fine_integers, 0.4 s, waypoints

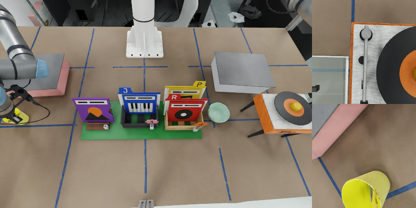R 585 -628 140, -11 -51 -85, 54 69 -48, 29. L 574 760 311, 0 1 -100, -4 -100 -1, 23. Camera 853 14 801, -42 6 -91, 5 100 4
58461,-62766,14040,8862,28390,-8351,2860,57406,75956,31072,-31351,572,9,2339

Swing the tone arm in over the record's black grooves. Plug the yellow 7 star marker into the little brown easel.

58072,-64286,11077,8874,28384,-8348,2826,57381,75971,27250,-31315,635,71,2307
